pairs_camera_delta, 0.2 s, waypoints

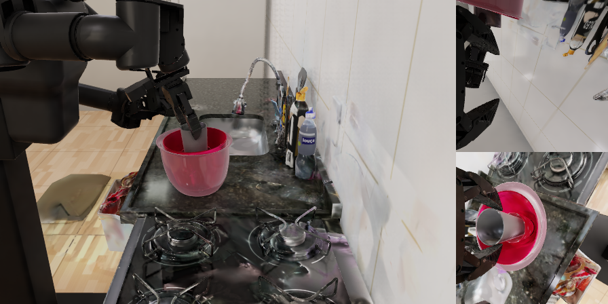R -99 -45 1227, 29 83 48, -42 -35 84, 76. L -133 -217 1338, 70 -31 -64, -25 -95 19, 95. Camera 747, 0 -91 -41

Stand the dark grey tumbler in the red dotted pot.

R: position x=+0 y=+4 z=+2 grip=-41 | L: position x=+0 y=+0 z=+0
